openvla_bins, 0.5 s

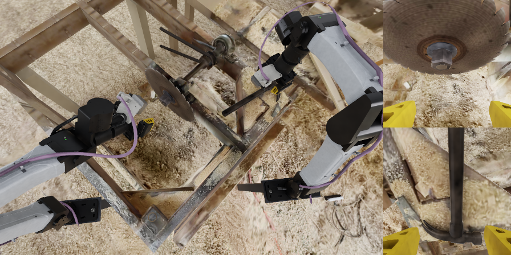R 278 -162 679, -13 35 93, -54 -81 23, 58. L -160 -46 613, 52 -38 76, 72 67 -15, 65. Camera 722, 5 -29 -96

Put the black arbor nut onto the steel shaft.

128 128 128 128 128 128 157 128 128 128 129 128 127 178
